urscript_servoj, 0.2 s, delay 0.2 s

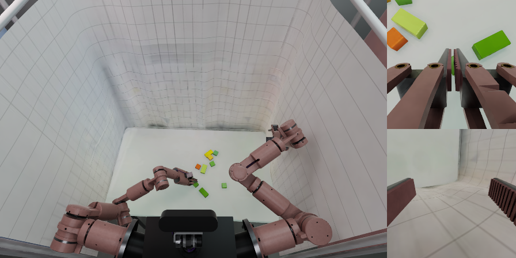R joints -157 -124 -3 -106 101 -90 36, 474 -411 332, 55 2 -83, 83 -2 55, 81. L joints -107 -109 140 -98 -9 81 6, 351 -16 55, 15 -53 -83, -97 -26 -1, 3. Camera -132 -23 1340, 55 1 -83, 0 -100 -1
servoj([-2.7458, -2.1698, -0.0484, -1.8534, 1.7633, -1.5647, 0.6276]) # right
rq_move(0) # right
servoj([-1.8735, -1.8968, 2.4412, -1.7116, -0.1587, 1.4175, 0.0970]) # left
rq_move(245) # left

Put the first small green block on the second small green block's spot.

servoj([-1.9613, -1.9694, 2.4951, -1.4579, -0.2216, 1.1895, 0.1045]) # left
rq_move(247) # left
